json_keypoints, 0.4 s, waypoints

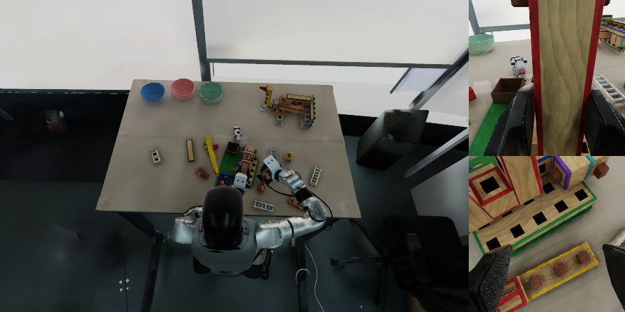R 327 -152 82, 50 51 -70, 71 -70 0, 74. L 312 -61 132, 98 -20 -2, -20 -98 -2, 31. Camera -180 -18 1139, 48 0 -88, 4 -100 2
{"right": {"points": [266.6, -213.4, 166.2, 293.0, -119.0, 82.4, 360.1, -185.2, 82.0]}, "left": {"points": [194.4, -37.0, 134.6, 306.6, -86.6, 131.9, 317.1, -36.2, 132.8]}}

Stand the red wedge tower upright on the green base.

{"right": {"points": [266.8, -214.0, 165.8, 293.0, -118.9, 82.4, 361.1, -186.2, 81.9]}, "left": {"points": [192.4, -35.1, 130.5, 307.1, -71.8, 129.7, 311.6, -52.3, 129.8]}}
